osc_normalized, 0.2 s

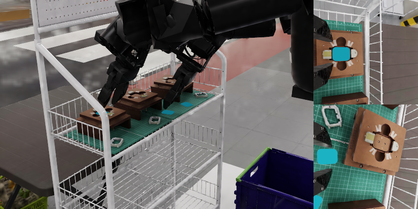R 543 -93 68, 45 7 -89, 17 -99 1, 43. L 611 151 136, 47 -1 -88, -5 -100 -1, 43. Camera -200 1057 624, 53 -76 -38, -82 -57 0

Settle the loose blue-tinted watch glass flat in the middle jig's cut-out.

[0.000, 0.000, 0.000, 0.000, 0.000, 0.000, 0.10, 0.000, 0.000, 0.000, 0.000, 0.000, 0.000, 0.09]
